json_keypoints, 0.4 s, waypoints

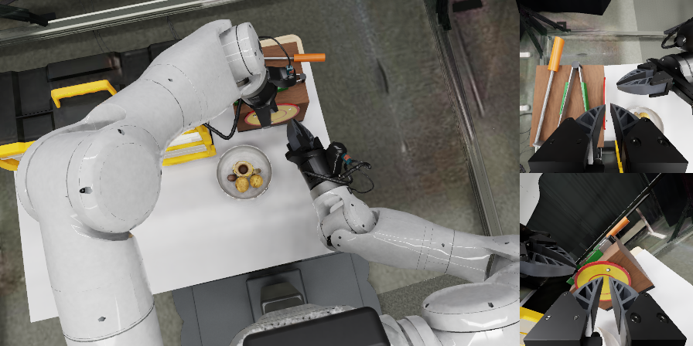R 416 -101 129, 96 18 -20, -2 -70 -71, 10. L 459 -61 184, -1 -30 -96, -100 3 0, 18. Camera 155 31 1025, 19 -4 -98, -21 -98 0
{"right": {"points": [300.6, -122.7, 152.6, 416.5, -90.8, 139.2, 416.0, -112.1, 117.8]}, "left": {"points": [459.7, -25.1, 298.8, 439.7, -60.0, 184.2, 477.5, -61.1, 184.1]}}

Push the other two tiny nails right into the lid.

{"right": {"points": [261.8, -93.8, 153.6, 375.2, -49.5, 140.1, 374.2, -85.1, 105.7]}, "left": {"points": [443.0, 12.6, 357.7, 418.8, -21.8, 242.8, 467.1, -22.8, 243.0]}}
